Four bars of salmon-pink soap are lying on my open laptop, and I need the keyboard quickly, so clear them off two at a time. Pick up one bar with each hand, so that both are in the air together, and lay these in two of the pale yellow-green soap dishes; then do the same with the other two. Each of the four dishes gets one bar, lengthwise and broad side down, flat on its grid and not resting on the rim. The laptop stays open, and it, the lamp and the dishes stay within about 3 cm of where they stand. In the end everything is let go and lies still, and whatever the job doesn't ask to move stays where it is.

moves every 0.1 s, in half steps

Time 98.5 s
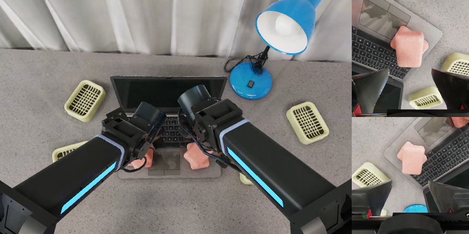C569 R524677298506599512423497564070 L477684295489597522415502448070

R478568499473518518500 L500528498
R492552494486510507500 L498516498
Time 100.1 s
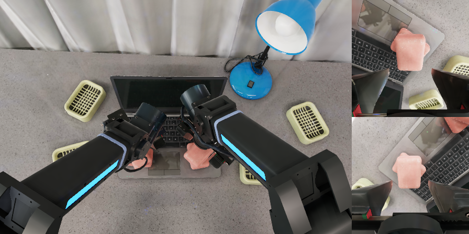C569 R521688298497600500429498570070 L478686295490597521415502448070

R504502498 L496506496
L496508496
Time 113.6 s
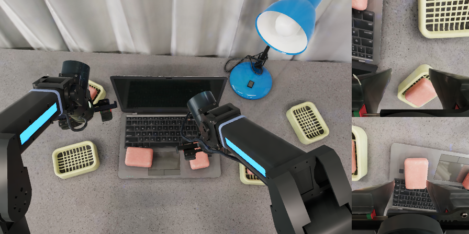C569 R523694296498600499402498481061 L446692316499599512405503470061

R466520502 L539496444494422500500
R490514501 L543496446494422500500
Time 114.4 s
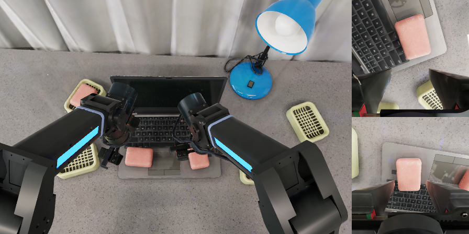C569 R520696296498600498402498482061 L471692299501600501469502405061

L568506462496440498500
L545514477498458500500
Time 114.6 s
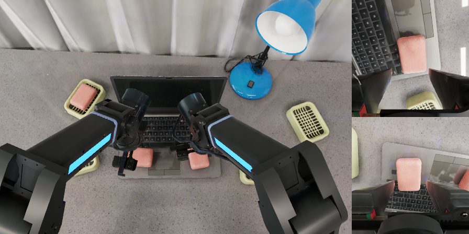C569 R520696296499600498402498482061 L478693296503600501485501401061

L523520487500474502500
L500516492500486504500
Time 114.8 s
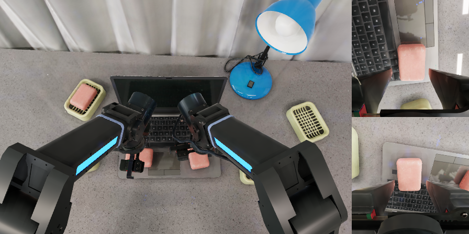C569 R520696296499600499402499482061 L480695295503600500492501400061

L496506496500494504500
L494500500
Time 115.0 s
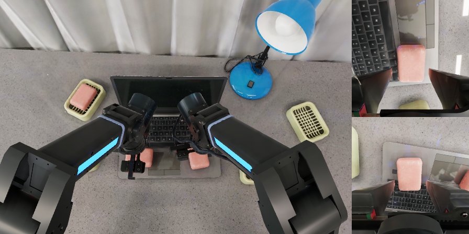C569 R520696296499600499402499482061 L480695295503600501494501400061

L494500498
L494500498
L494500498
L494500498
L494500498
L494500498
L494500498
L492500498
L492500498
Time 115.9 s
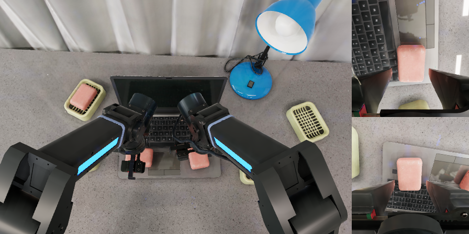C569 R520696296499600499402499482061 L480695295503600501494501400061

L494500498
L494500498
L494500498
L494500500
L494500498
L494500498
L494500500
L494500500
L494500498
L494500498
L494500500
L494500498
L494500498
R500512500500498500508 L494512498500500504509
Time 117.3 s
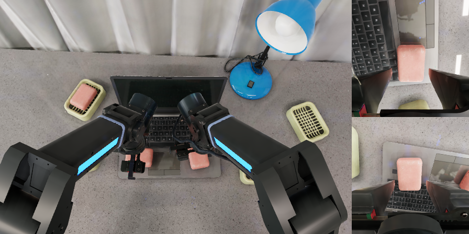C569 R520696296499600499402499482063 L480695295503600500494501400062

R500524500500498500508 L492524498500500504509
R500534500500500502506 L492536498502500504505
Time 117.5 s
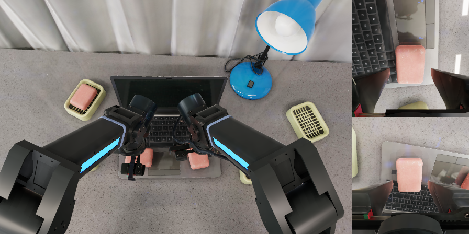C569 R520699296499600499402499481068 L480698294502600500494500400069

R500540498 L494540500
R498536498 L494534502
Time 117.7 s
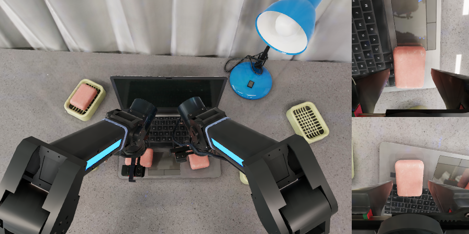C569 R520702296499600499402499481069 L480702294502600500494500400069

R498528500 L496528502
R498518500 L496520502
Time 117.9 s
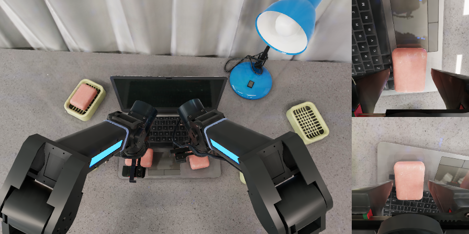C569 R520704296499600499402499481069 L480704294502600501494501400069

R498516498 L496516502
R498510498 L496508502
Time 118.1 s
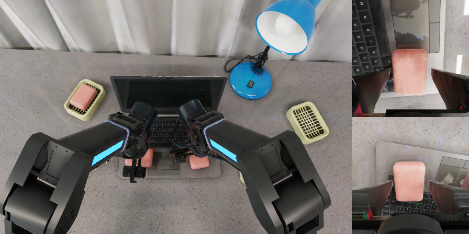C569 R520706296499600499402499481069 L480705294502600501494501400069

R498504496 L494502500
R500502496 L494500500
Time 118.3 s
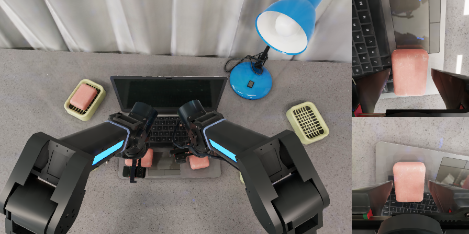C569 R520706296499600499402499481069 L480706294502600501494501400069

L494500500
R498500496 L496500502
L496500502
L494500502
L494500500
L494500500
L494500500
L494500500
L494500500
L494500500
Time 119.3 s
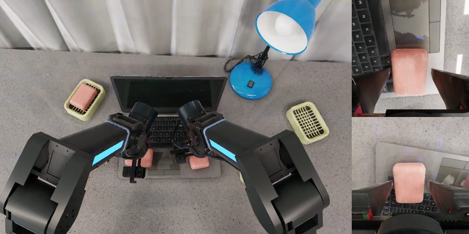C569 R520706296499600499402499481069 L479706294502600501494501400069

hold
hold
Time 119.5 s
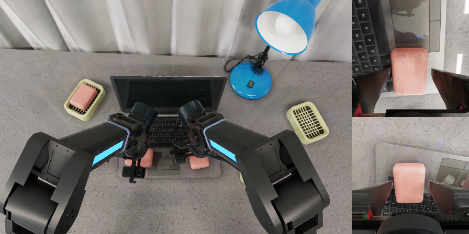C569 R520706296499600499402498481069 L479706294501600501494501400069

hold
hold
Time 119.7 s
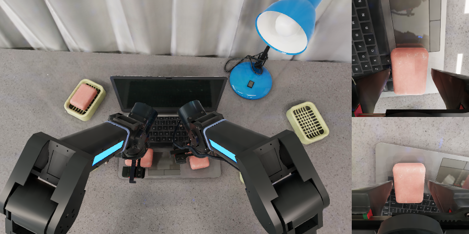C569 R520706296499600499402498481069 L479706294501600501494501400069

R502500500500500500460 L500498500500500500460
R500500500500500500460 L500500500500500500460
